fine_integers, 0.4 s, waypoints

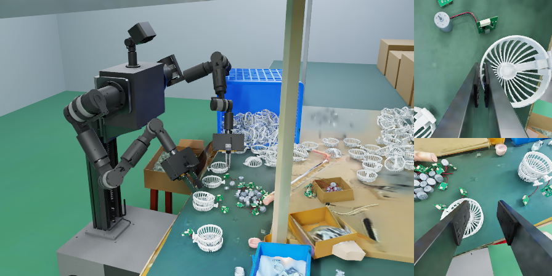R 420 -275 118, 64 -14 -76, -21 -98 0, 37. L 421 148 39, 10 -33 -94, -95 -31 0, 4. Camera 959 -1611 856, -33 88 -34, 94 35 0
42041,-27470,11841,28634,-2986,10612,3672,42073,14829,3930,23498,-17077,4107,426

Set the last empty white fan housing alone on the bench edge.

42045,-27471,11858,28636,-2983,10608,3704,42095,14848,3765,23461,-17137,4093,2634
